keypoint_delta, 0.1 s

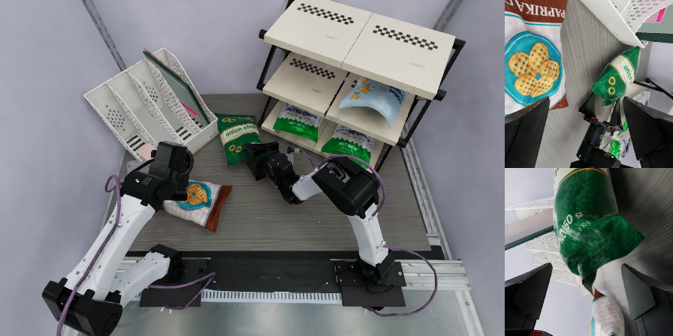R -33 843 529, -47 27 84, 6 96 -28, 86. L -221 707 385, -21 76 62, 12 -61 79, 86. Camera 914, -2 87 49, 100 2 0

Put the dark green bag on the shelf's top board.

R506506504504502505508510500
